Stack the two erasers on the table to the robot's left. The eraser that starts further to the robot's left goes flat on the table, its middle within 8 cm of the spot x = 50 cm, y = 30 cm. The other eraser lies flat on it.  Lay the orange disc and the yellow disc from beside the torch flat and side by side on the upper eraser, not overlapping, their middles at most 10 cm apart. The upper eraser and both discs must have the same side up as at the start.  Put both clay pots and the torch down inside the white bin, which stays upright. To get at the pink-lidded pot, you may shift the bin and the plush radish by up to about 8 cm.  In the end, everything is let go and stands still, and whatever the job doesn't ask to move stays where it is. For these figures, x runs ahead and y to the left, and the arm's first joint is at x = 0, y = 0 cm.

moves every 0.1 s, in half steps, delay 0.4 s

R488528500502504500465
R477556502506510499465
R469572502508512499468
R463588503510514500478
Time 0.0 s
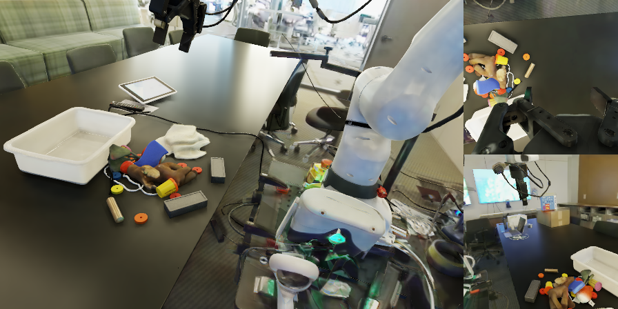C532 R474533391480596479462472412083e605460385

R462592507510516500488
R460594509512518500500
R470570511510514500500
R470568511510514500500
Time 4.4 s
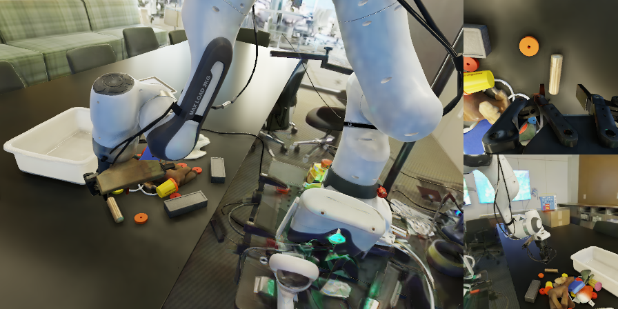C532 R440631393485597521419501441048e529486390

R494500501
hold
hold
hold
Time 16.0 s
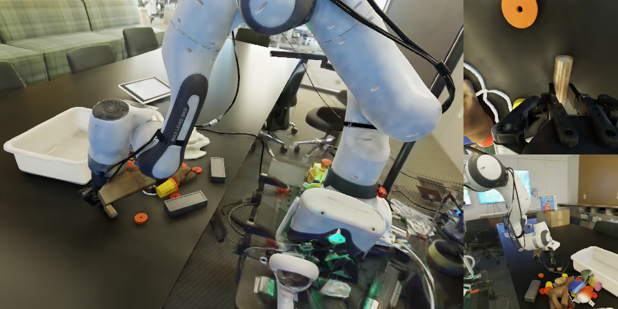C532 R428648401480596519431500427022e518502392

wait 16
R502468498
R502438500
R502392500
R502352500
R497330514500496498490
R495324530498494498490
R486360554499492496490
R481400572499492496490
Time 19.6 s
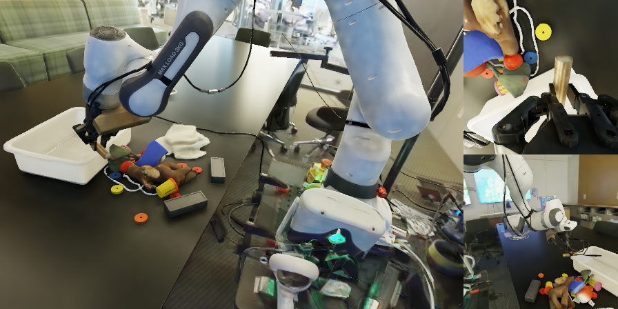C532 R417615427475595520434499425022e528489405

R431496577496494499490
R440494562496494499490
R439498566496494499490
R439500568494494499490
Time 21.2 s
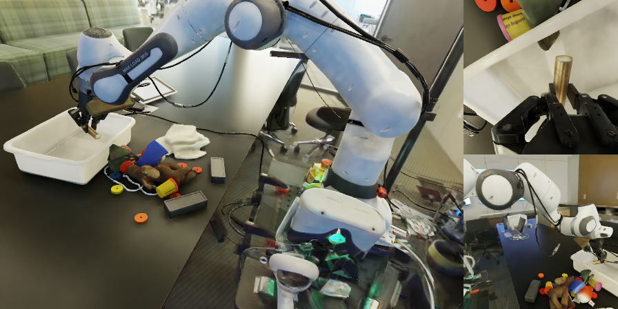C532 R395625463474594520438499421022e517520420

R477540512495498503490
R478534510495498503490
R478530508495496503490
R480522509495496503490
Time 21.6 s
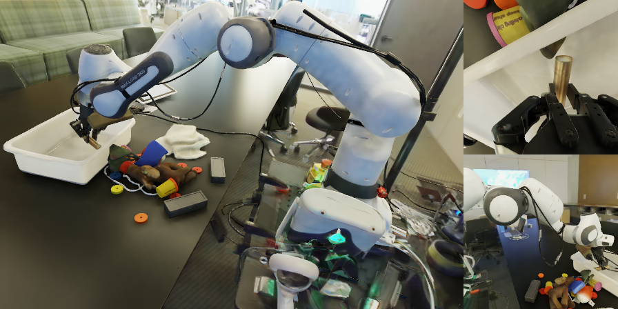C532 R394635464474595519439499421022e515530421

R482516509497496504490
R482510511
R482506511
R482506511
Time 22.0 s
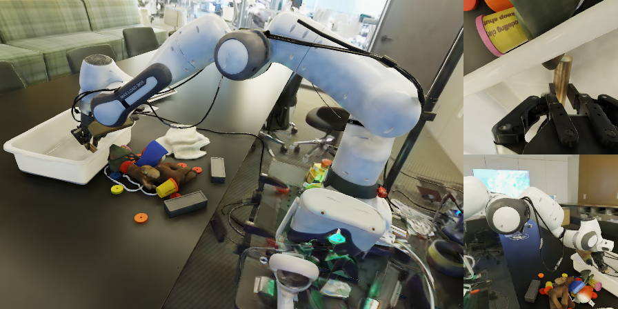C532 R394642464474595519439499421022e515536421

R484508511
R486506512
R486500512
R486494512
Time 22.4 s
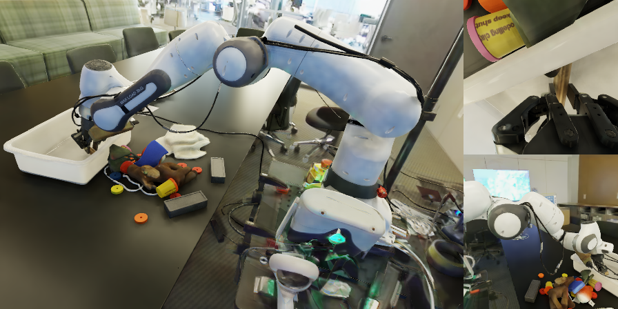C532 R393645464474595519439499421022e514539421

R488494512
R488494510
R490494510
R492494511
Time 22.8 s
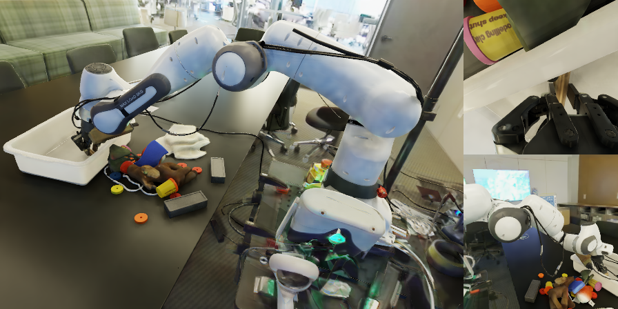C532 R393647464474595519439499421022e514541420

R494494509498500502522
R499496506498500500522
R501498504498500498522
R504500501498500498514
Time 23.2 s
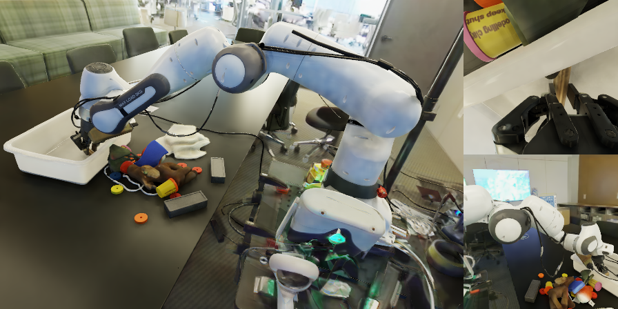C532 R392646464473595518440497420022e514542420

R502500498498500498505
R503502496
R503502496
R501502496
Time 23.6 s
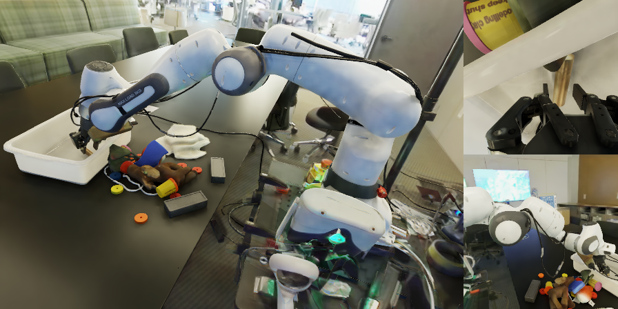C532 R391646466472595517440497420044e514544421

hold
hold
hold
hold
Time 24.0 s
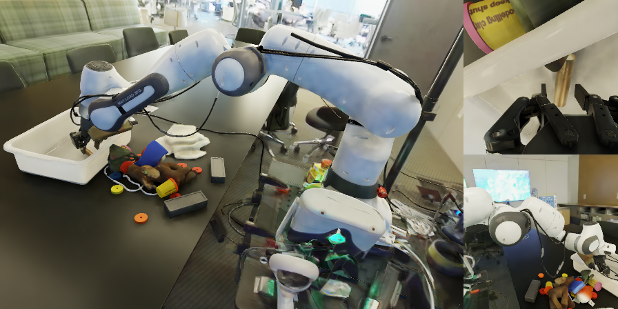C532 R391646465473595517440497420044e514544421

hold
hold
hold
hold
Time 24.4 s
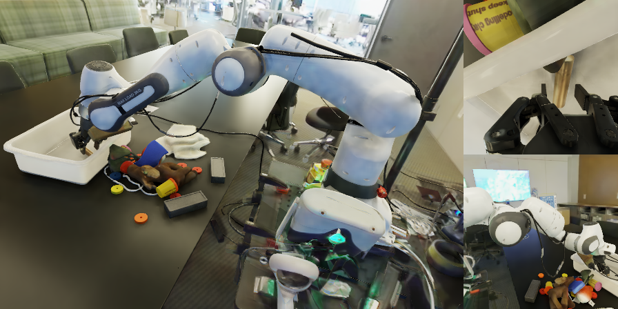C532 R391646465473595517440497420044e514543421

R500460500
R500420500
R504378499500500500520
R515350495500500498520
R553356475503490496517
R591370458505478493508
R620414445505472493500
R638450438507468493500
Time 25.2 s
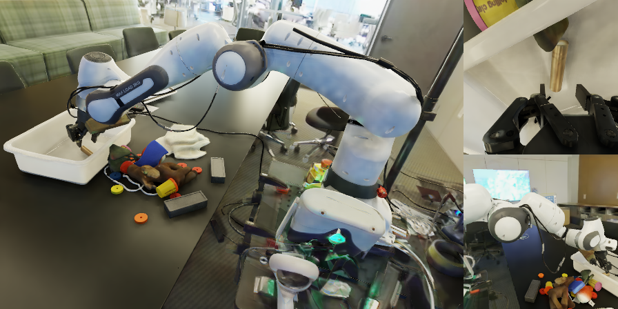C532 R388634466470594518440496420056e515536421

R655488433508468491500
R633510443505476493500
R599504461503486496500
R592492464504484499500
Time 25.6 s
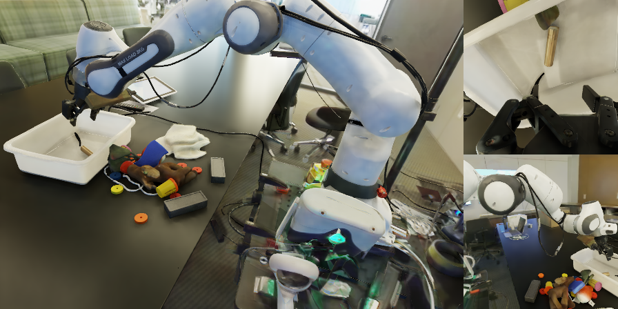C532 R392615463468593517449498414064e519516421

R595486461508478501500
R606486453510474502500
R592486462508480501500
R599484461508480501500
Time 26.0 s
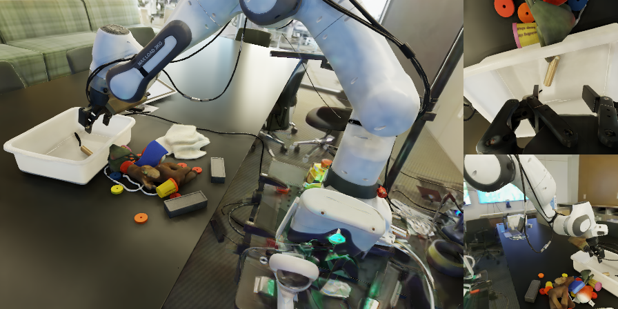C532 R405618456470594515458501409064e524503420

R603482460508476501500
R612484458510472502500
R593484468508480503500
R598482465508480503500
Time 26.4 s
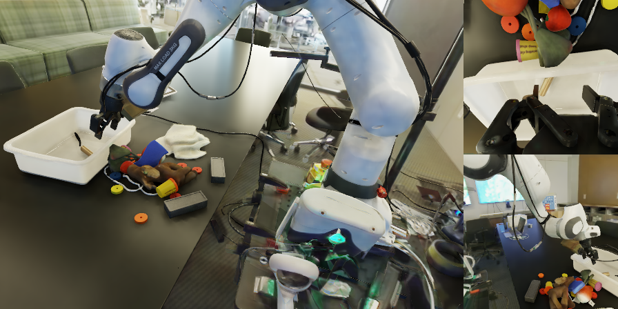C532 R416619450468594515470505405064e529495419

R601482462509478504500
R610484457509474504500
R592482466508480503500
R594482463508480503500
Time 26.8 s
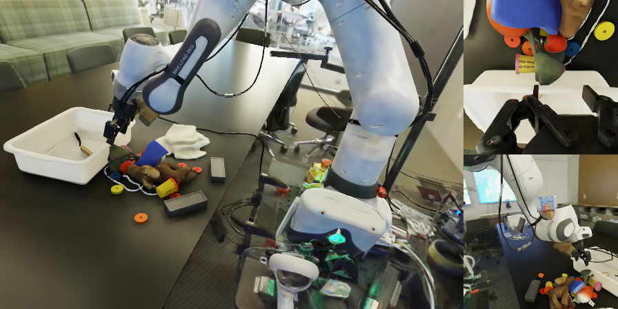C532 R425619445467593514480507402064e533489418

R595480459508476503500
R605482450508474503500
R587480459506480503500
R589480457506480503500
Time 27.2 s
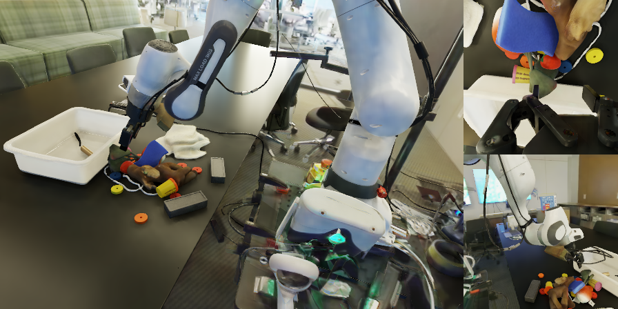C532 R437620440465593513493512401064e537484415

R594478454508476503500
R603482448508474503500
R586480455503480505500
R586486451501480504500
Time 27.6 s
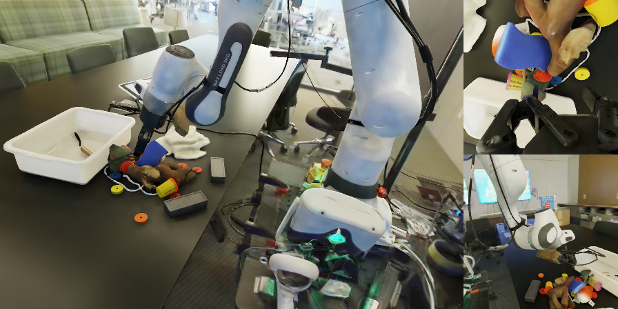C532 R446620436464593513503515401064e539480411

R588490451503478505500
R595494450503476505500
R577492455501482504500
R565500459499484504500
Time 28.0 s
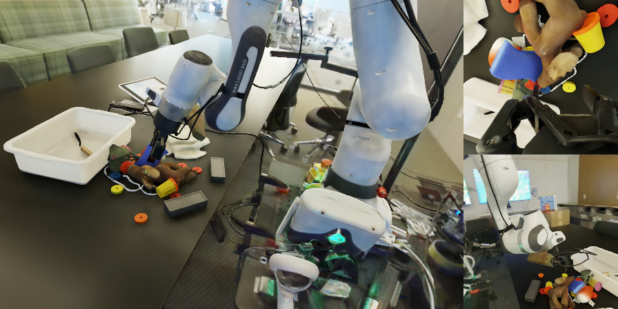C532 R457621430463592512516519403064e540477403

R553504467499486506500
R547508474499488506500
R545512478499490506500
R536512480499492506500
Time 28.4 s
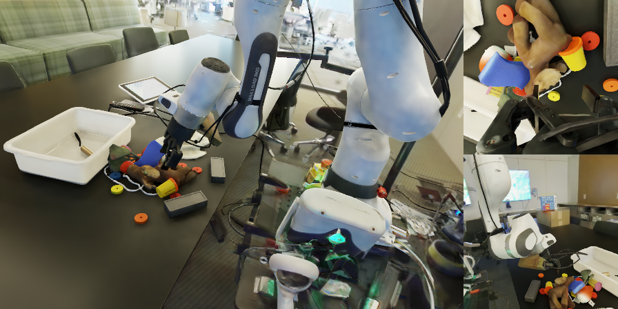C532 R466623426462592511526522406064e540476398

R527512485499494506500
R521510488499496506500
R518510491499496506500
R516510493499496506500e488510500
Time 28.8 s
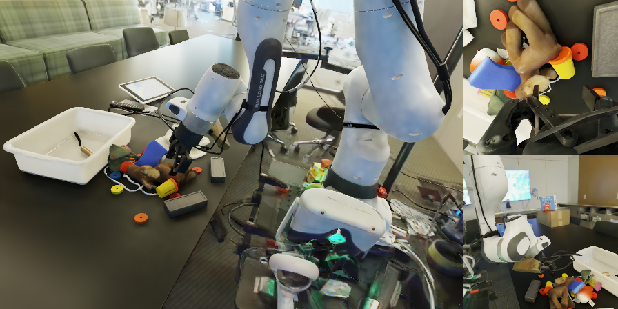C532 R471626423461592509533523408064e538478395

R516510493499496506500e489510504
R514506490497498506500
R514500490497498506500
R513494494495500505500
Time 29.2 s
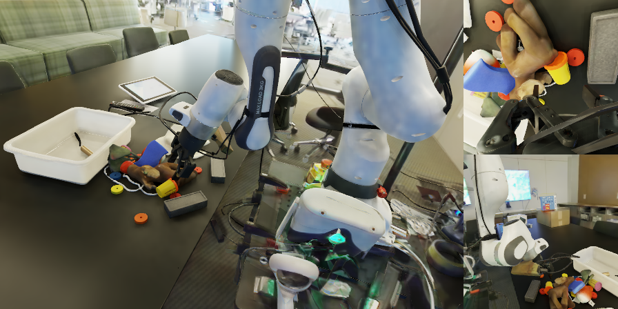C532 R472628422461592509536524410064e536480394

R511492494495502505500
R509490494495502507500
R509490494495502507500
R509492494497502506500
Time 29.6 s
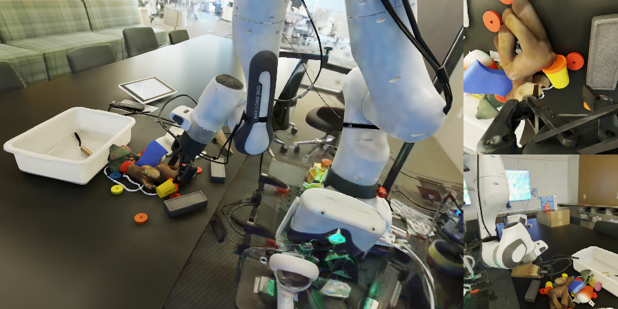C532 R473630422461592509538525411064e534481394

R509494496
R505496497
R502496498
R500496498
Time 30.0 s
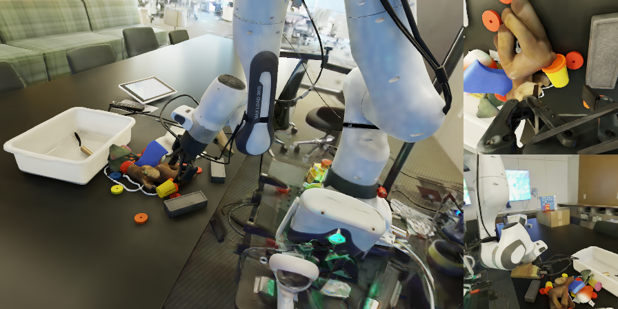C532 R473630422459591508537524410064e534481394

R498496500
R498496500
R498496498
R498496498
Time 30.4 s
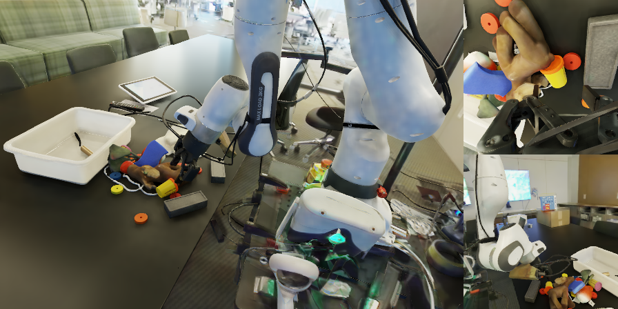C532 R474630421459591508536524410064e534481394

R498496500
hold
R502498502
R503498505
R504500503
hold
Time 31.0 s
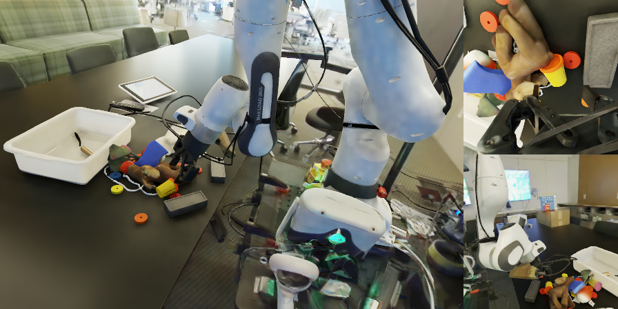C532 R474629421458591508536524410064e534481394

hold
hold
hold
hold
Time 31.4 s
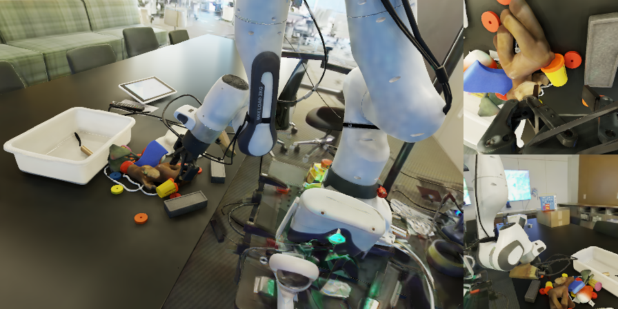C532 R474629421458591508536525410064e534481394

hold
R489526502
R481550503
R481552503
R471566503e445558512
R467568504e444564516
R465568504
R470554507
R475540505
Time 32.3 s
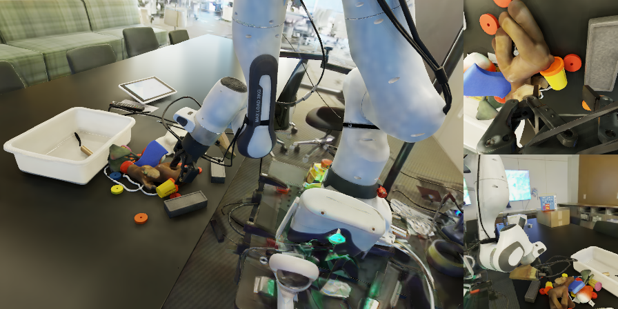C532 R474633421460591509536525410064e532483394

R479528502
R482520501495500505500
R484518499495500505500
R488516500
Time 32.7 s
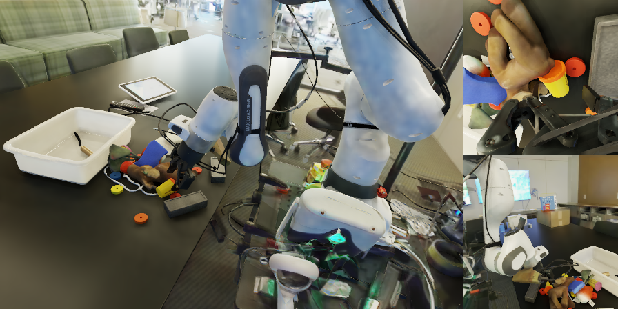C532 R471639422461592509537525410064e527488395

R494514501
R492516499
R492518499
R490518498
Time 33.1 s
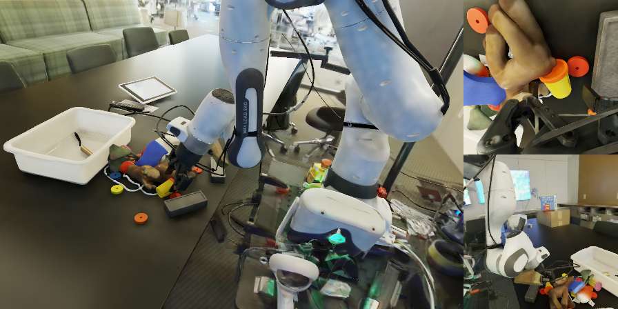C532 R470640422459591508536524410064e526490396

R490518500
R492516501
R492516501
R491514502e495510513
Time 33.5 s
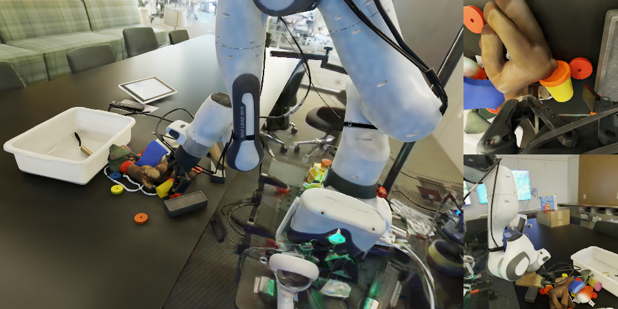C532 R468643422459591507536524410064e523494397

R493510503e499504516
R495504503500502500460
R499500504502500498460
R502496502502500498460
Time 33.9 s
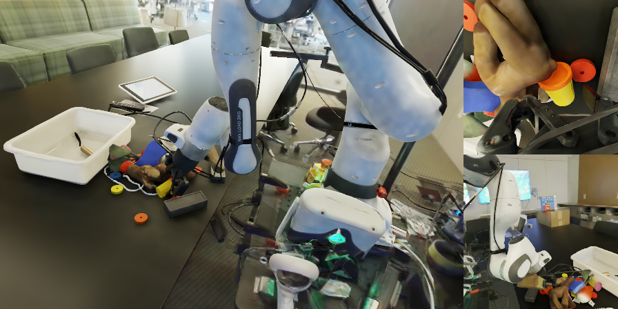C532 R467646422459591507536524410064e522496398

R502496500502500498460
R504496499500500498460
R504496499500500498460
R504496499500500498460
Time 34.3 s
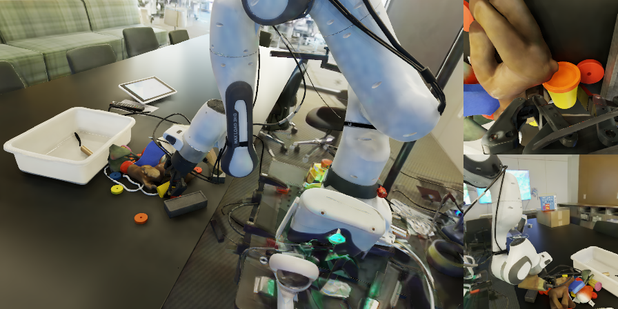C532 R466647422458591507536524410043e521497399

R504496499
R504496499
R504496499
R504496499
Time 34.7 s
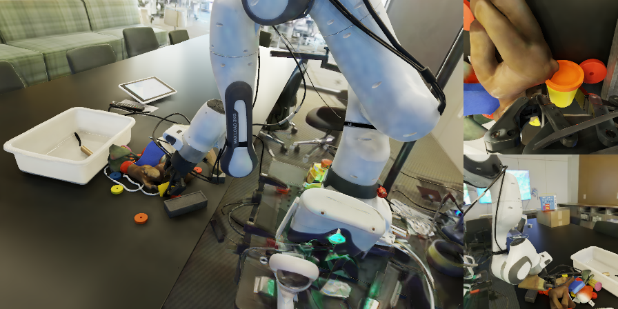C532 R466647422458591507536524410043e521497399

R504496499
R504496499
R504496499
R504496501
R502496500
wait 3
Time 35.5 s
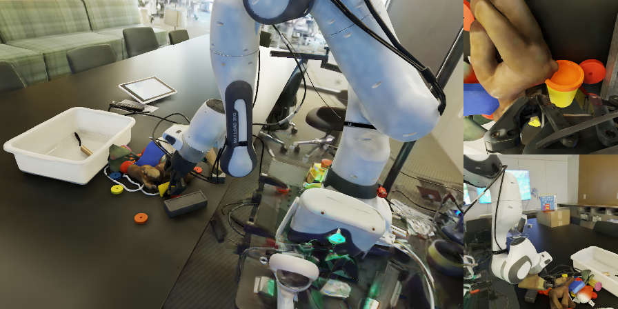C532 R467647422459591507536524410043e522496399

hold
hold
hold
R507468495
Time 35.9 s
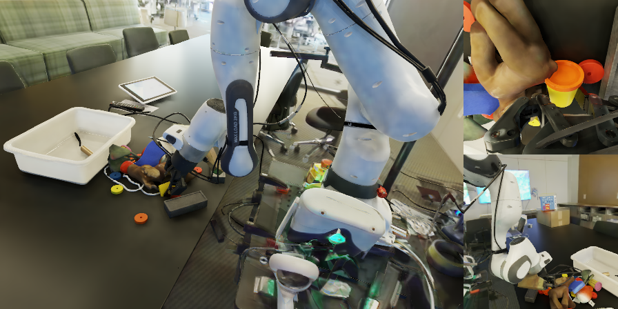C532 R467646422459591507536524410043e522495399

R512436490
R509390494500504500490
R505356497498508500490
R478350522496514499490
R453356544494520499490
R438394562492522501490
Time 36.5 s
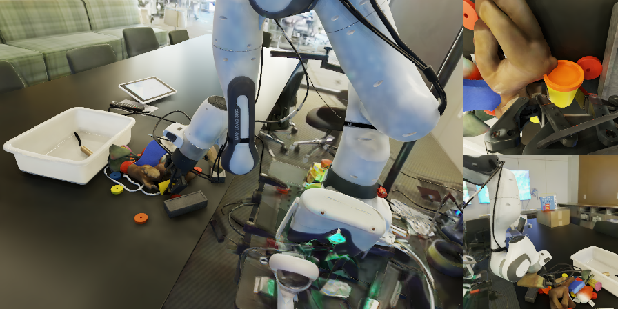C532 R467641422459591508536524410043e527490399

R428432572494522501490
R421464573494520501490
R432490550494516501490
R425502545491516502490
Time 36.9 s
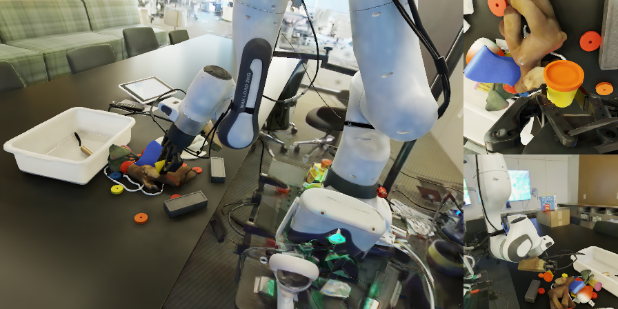C532 R462621426460591509530522407043e540477403

R418510546491516502490
R407514554491518502490
R416516548491518502490
R411518551491518504490
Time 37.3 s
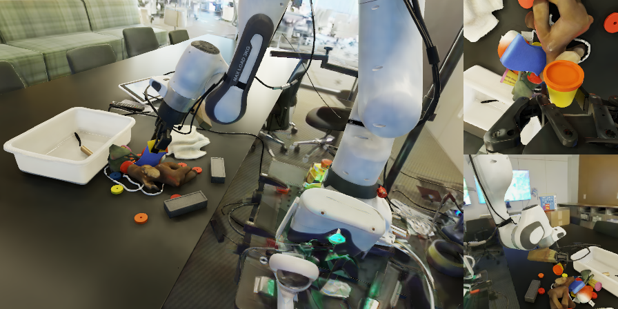C532 R454614436461592511523521405043e547474411

R409518552491518504490
R402516557491520504490
R414518549491516502490
R411518553491516502490
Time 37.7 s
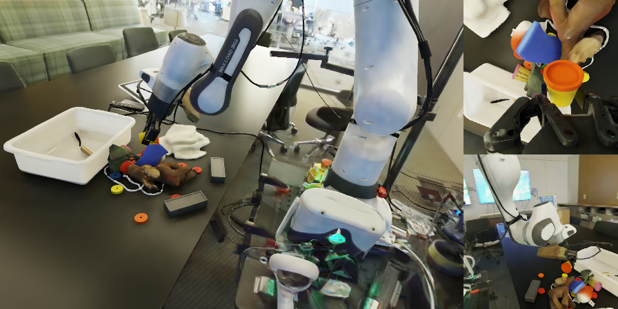C532 R446613443462592512517520403043e546477416

R408520556491516502490
R401518563491518504490
R413520553493514505490
R413522555493514505490
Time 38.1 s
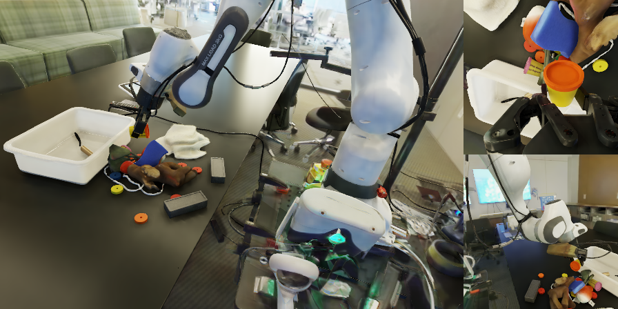C532 R436612450463592513510517402043e543481420

R410522557491514502490
R403520563491516502490
R415520555493514503490
R412524559493514505490
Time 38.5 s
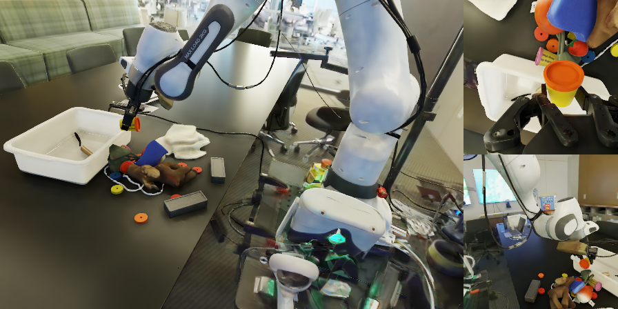C532 R427610458464592514503516401043e539486423

R409530561493514503490
R402532567491516502490
R412532557493514503490
R411548555493514505490
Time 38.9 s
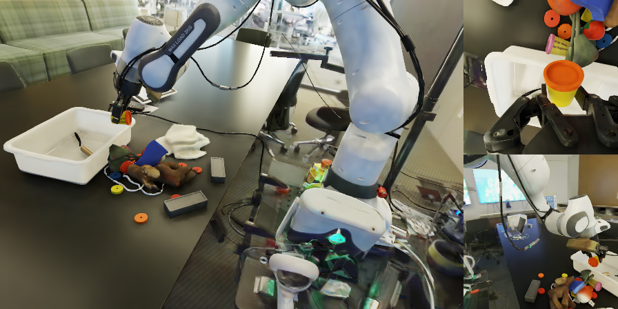C532 R418609465465593514496513401043e535493426

R411564555495516505490
R408576558495516503490
R422570551495514503490
R437588541497512504490
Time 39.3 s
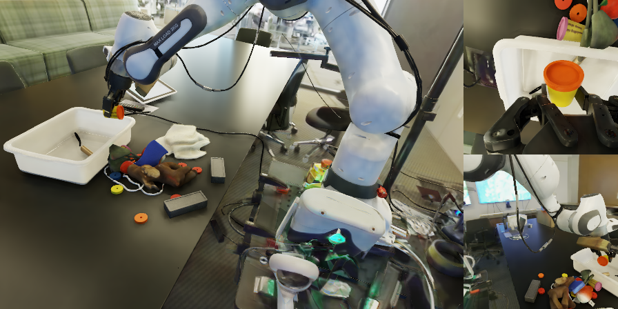C532 R409609473466593514490511401043e530501429

R451604532499510504490
R460620527502508502490
R468604520502508502490
R472600517502506502490
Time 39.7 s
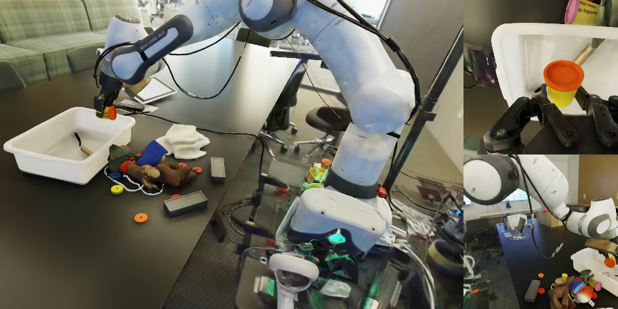C532 R400615479466593512485507401043e525514431

R477592514502506502490
R481586513
R486580512
R488574510
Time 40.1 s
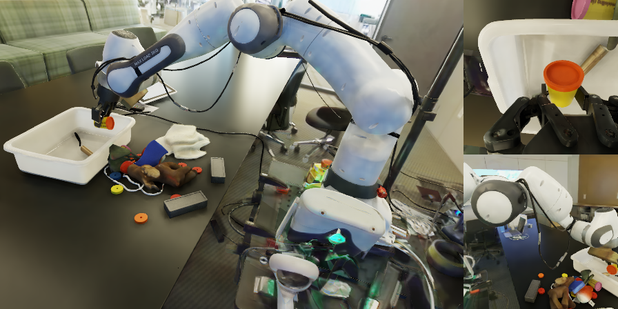C532 R397627480466593512483507402043e521525432

R488564510
R488558510
R490552508
R490550508
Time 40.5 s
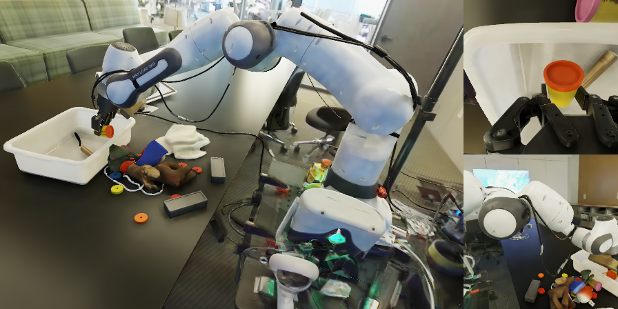C532 R397635481467593512482506402043e520533431

R493550507
R493550507
R495546505
R495540505
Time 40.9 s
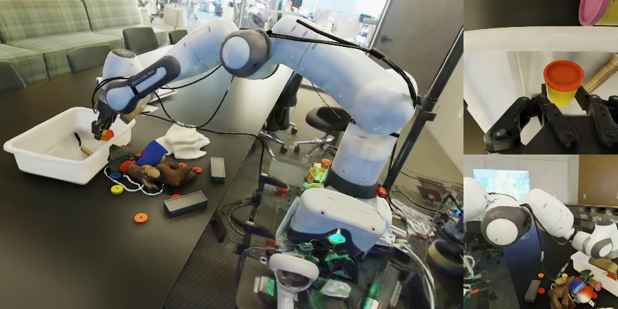C532 R396640481466593512481506402043e519538431

R497536506
R497532506
R499530506
R499530506
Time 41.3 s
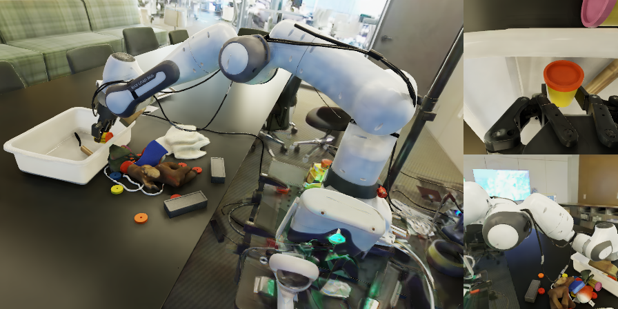C532 R395642481466593512481506402043e519541430

R497528504
R495518503504502503520
R495508503502502502520
R495498505502502502520
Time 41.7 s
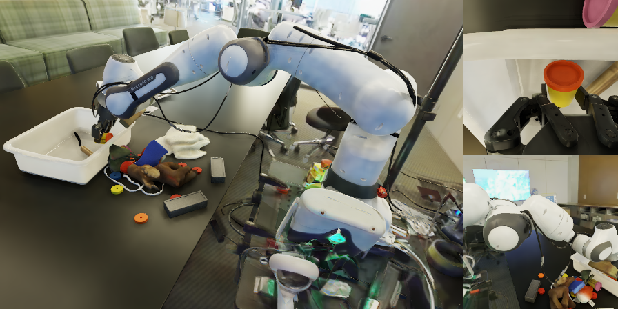C532 R396643482466593513481507402043e519543430

R497496504500502502512
hold
hold
hold
